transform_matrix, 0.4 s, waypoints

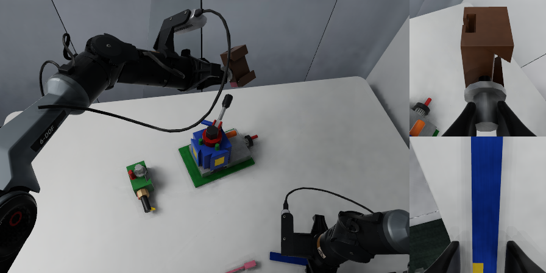R 97 -205 17, 0 -1 -100, 96 -29 0, 32. L 408 -33 309, 23 -84 -49, -61 -52 61, 17. Camera 10 48 710, 55 -8 -83, -14 -99 0
right matrix: 0.286 0.958 0.000 0.097 0.958 -0.286 -0.007 -0.205 -0.007 0.002 -1.000 0.017; gripper: 0.032
left matrix: 0.762 -0.606 0.228 0.408 -0.157 -0.515 -0.843 -0.033 0.628 0.606 -0.488 0.309; gripper: 0.017

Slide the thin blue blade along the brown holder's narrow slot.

right matrix: 0.284 0.959 0.001 0.098 0.959 -0.284 -0.005 -0.206 -0.004 0.002 -1.000 0.009; gripper: 0.031
left matrix: 0.762 -0.606 0.228 0.408 -0.156 -0.514 -0.843 -0.033 0.628 0.607 -0.487 0.310; gripper: 0.000
